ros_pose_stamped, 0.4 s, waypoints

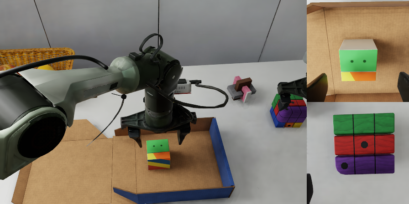R 376 -366 103, 22 -1 -98, -8 -100 -1, 99. L 289 7 99, 0 0 -100, 2 -100 0, 85. Camera -85 41 652, 66 -3 -75, -5 -100 0
right_pose: {position: {x: 0.3761, y: -0.3664, z: 0.1026}, orientation: {x: 0.993, y: -0.038, z: 0.112, w: 0.001}}
right_gripper: {position: 0.0989}
left_pose: {position: {x: 0.2893, y: 0.0074, z: 0.0991}, orientation: {x: 1.000, y: 0.009, z: 0.001, w: 0.001}}
left_gripper: {position: 0.0848}

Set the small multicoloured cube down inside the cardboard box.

right_pose: {position: {x: 0.3756, y: -0.3666, z: 0.1022}, orientation: {x: 0.993, y: -0.037, z: 0.111, w: 0.002}}
right_gripper: {position: 0.0998}
left_pose: {position: {x: 0.2797, y: 0.0145, z: 0.0400}, orientation: {x: 1.000, y: 0.007, z: 0.002, w: -0.001}}
left_gripper: {position: 0.0859}
